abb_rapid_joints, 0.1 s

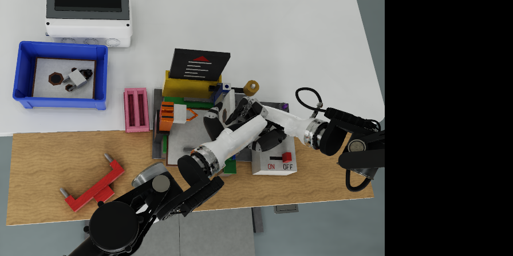R joints 87 -22 -37 100 -11 -29 -7, 330 -24 116, -34 88 -33, 94 31 -13, 16, tips -110 118 150, -123 161 166, -106 114 121, -122 112 104, -143 110 95. L joints -12 7 -44 -96 -122 8 -9, 387 9 169, 77 -3 -64, -3 -100 1, 33, tips 48 109 187, 51 178 197, 52 125 145, 71 129 131, 93 133 126. Camera 153 203 774, 29 -17 -94, -4 -98 17
T_ROB_R: MoveAbsJ [87.0,-22.1,-36.7,100.2,-11.0,-29.5,-7.3], vmax, fine, tool0;
T_ROB_R: g_MoveTo 16.0;
T_ROB_R: Set_thumb [-109.5,118.2,150.4];
T_ROB_R: Set_index [-123.1,160.6,165.6];
T_ROB_R: Set_middle [-106.3,114.1,121.0];
T_ROB_R: Set_ring [-122.1,112.1,104.3];
T_ROB_R: Set_little [-143.5,110.1,95.4];
T_ROB_L: MoveAbsJ [-11.7,7.1,-44.3,-96.2,-122.0,7.8,-9.3], vmax, fine, tool0;
T_ROB_L: g_MoveTo 33.2;
T_ROB_L: Set_thumb [47.9,108.8,186.8];
T_ROB_L: Set_index [51.2,177.6,197.4];
T_ROB_L: Set_middle [52.3,124.7,144.6];
T_ROB_L: Set_ring [70.6,129.5,131.2];
T_ROB_L: Set_little [92.7,133.2,125.8];

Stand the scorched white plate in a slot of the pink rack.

T_ROB_R: g_MoveTo 0.0;
T_ROB_R: Set_thumb [-109.6,118.3,150.3];
T_ROB_R: Set_index [-123.1,160.5,165.6];
T_ROB_R: Set_ring [-122.0,112.1,104.2];
T_ROB_L: MoveAbsJ [-12.1,7.4,-43.9,-96.2,-122.3,7.5,-9.1], vmax, fine, tool0;
T_ROB_L: g_MoveTo 31.7;
